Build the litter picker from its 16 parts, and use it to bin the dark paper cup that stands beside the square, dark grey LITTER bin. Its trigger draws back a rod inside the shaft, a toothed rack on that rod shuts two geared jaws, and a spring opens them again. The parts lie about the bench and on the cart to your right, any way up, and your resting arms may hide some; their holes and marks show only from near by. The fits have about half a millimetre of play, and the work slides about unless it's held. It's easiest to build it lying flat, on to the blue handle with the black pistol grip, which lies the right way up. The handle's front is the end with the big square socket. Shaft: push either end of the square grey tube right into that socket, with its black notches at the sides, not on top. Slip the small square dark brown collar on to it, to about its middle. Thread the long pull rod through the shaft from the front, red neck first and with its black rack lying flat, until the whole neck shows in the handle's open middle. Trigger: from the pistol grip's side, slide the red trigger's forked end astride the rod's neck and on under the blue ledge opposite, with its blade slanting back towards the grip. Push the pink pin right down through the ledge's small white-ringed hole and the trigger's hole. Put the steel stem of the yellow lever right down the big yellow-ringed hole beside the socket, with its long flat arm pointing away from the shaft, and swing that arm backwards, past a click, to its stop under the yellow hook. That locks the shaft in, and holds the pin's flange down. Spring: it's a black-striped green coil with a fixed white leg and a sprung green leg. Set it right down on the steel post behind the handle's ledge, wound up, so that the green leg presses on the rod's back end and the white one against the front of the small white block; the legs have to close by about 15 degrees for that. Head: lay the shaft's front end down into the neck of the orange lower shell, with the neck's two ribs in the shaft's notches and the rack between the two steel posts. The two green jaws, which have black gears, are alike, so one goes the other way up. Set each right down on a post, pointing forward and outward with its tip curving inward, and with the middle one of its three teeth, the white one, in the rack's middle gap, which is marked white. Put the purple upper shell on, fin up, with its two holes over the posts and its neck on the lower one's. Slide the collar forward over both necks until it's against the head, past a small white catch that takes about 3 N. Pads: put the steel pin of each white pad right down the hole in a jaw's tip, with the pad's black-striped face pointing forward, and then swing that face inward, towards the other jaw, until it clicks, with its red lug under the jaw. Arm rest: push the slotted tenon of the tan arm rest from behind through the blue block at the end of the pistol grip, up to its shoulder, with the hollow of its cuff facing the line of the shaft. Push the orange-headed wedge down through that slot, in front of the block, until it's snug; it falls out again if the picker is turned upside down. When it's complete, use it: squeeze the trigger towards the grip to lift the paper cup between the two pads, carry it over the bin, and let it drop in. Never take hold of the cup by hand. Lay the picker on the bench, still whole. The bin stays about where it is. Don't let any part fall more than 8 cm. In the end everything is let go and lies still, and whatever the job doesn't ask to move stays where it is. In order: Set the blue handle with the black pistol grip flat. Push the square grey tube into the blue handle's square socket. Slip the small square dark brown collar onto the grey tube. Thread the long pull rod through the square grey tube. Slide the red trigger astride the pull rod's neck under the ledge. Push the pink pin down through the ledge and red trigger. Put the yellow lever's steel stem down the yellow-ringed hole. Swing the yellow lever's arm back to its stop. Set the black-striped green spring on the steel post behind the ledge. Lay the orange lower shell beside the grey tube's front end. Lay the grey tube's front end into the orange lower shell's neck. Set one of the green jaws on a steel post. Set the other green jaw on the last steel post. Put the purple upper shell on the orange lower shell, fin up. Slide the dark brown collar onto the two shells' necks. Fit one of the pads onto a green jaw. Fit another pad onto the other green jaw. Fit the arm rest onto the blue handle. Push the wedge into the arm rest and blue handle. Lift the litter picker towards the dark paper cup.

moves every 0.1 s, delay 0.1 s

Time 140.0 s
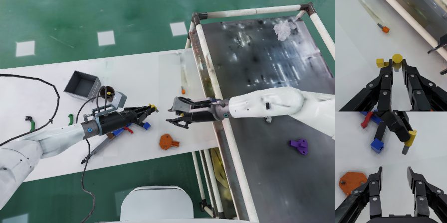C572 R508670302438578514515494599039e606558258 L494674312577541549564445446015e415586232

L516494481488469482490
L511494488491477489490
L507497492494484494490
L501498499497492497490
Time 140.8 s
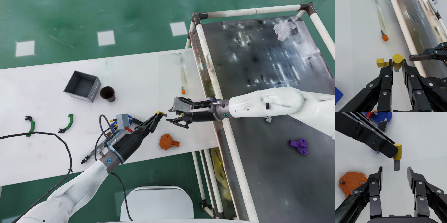C572 R508670302438578514515494599039e606558258 L501672304561534572563424483015e425592201

hold
R499502501500500500490
R498505503500500500490
R494509503500500500487
R492510501500499500492
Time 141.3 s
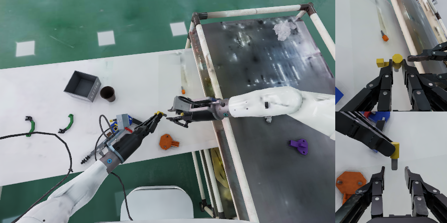C572 R509672304439578515515494599030e605559258 L500672305560534572563424483015e425592201

R492507500500499500495
R492505500
R493506500
R494507499
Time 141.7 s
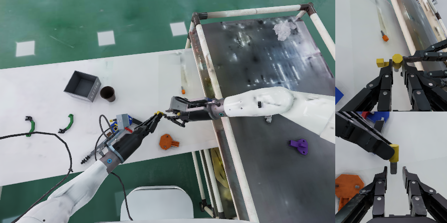C572 R506674305439578514515493599024e603561259 L500672305560534572563424483015e425592201

R494505499
R493504500
R493505500
R495503500500500501476
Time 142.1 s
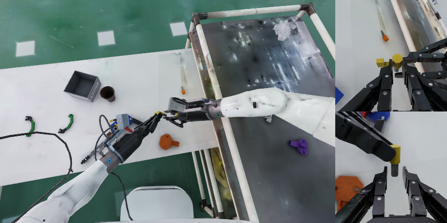C572 R505677305439578514515493599024e601563260 L500672305560534572563424483015e425592201

R497501499500500501476
R499500498500500500486
R499500499500500500489
R499500499500499500489
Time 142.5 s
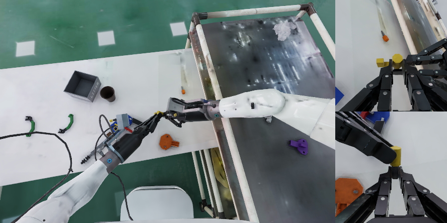C572 R504677305439577515515493599011e600564260 L500672305560534572563424483015e425592201

R500500499500499500489
hold
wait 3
L500500499500500501514
L500500499500500501508
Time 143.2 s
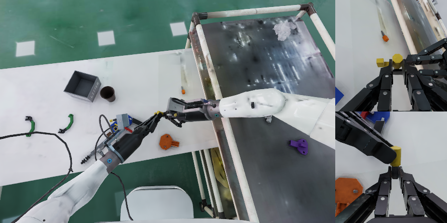C572 R504677305438577514514493599012e600564260 L500672305560534572563424483016e425592201

L499500500501500500506
hold
hold
L502498501
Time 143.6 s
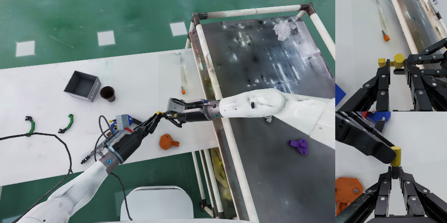C572 R504677304438578514514493599012e600564260 L500672304560534572563424483023e425592201

hold
hold
hold
hold
